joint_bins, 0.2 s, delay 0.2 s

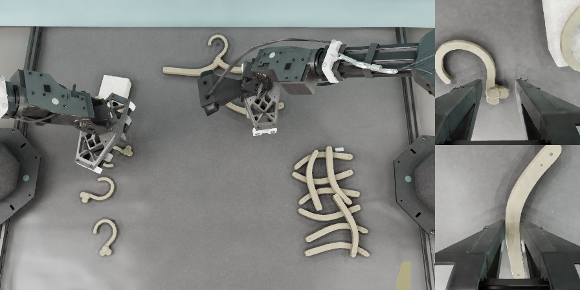R joints -19 26 14 -3 52 -30, 160 -88 22, 0 -1 -100, 99 16 0, 10. L joints 17 -1 48 0 40 -141, 75 208 25, 1 -4 -100, 92 -38 3, 26. Camera -154 -12 818, 28 1 -96, 2 -100 0

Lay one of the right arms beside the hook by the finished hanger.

128 129 129 128 126 128 0 128 128 128 128 128 128 107
